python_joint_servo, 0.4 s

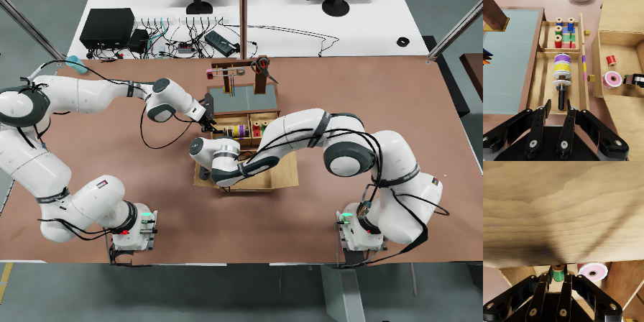R joints 48 50 31 -84 -28 106 3, 199 58 23, -3 -34 -94, 100 -9 0, 27. L joints 43 54 -73 -132 60 150 16, 442 158 101, 3 -45 -89, -100 -7 0, 38. Camera -110 8 1027, 37 1 -93, 0 -100 -1
right.servo_j([0.841, 0.876, 0.549, -1.468, -0.482, 1.854, 0.048])
right.gripper.move(0.027)
left.servo_j([0.759, 0.939, -1.277, -2.311, 1.051, 2.616, 0.281])
left.gripper.move(0.038)

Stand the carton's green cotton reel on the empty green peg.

right.servo_j([0.762, 0.724, 0.608, -1.581, -0.453, 1.874, 0.002])
right.gripper.move(0.000)
